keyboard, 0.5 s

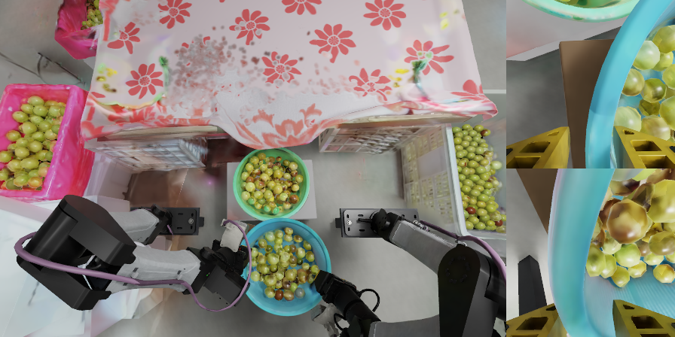R 161 739 -150, -26 90 35, -83 -40 39, 29. L -85 749 -73, 34 92 19, 92 -27 -30, 30. Camera 1077, -6 97 23, 100 6 0

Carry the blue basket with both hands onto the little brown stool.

R> d4 r28 s7 L> a2 r29 s6
